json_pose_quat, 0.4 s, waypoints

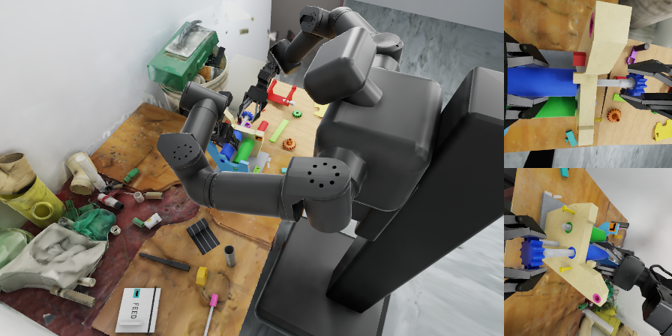R 403 -236 135, 6 88 -48, 96 7 25, 44. L 390 -76 142, -21 -28 -94, -97 -7 24, 44. Camera -1 540 1028, 25 -52 -82, -90 -44 0
{"right": {"position": [0.403, -0.236, 0.135], "rotation": [0.290, -0.536, -0.673, -0.419], "gripper": 0.044}, "left": {"position": [0.390, -0.076, 0.142], "rotation": [0.178, 0.732, -0.657, 0.019], "gripper": 0.044}}

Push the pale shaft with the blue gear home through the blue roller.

{"right": {"position": [0.401, -0.221, 0.136], "rotation": [0.292, -0.534, -0.674, -0.419], "gripper": 0.000}, "left": {"position": [0.390, -0.076, 0.141], "rotation": [0.177, 0.732, -0.658, 0.019], "gripper": 0.000}}
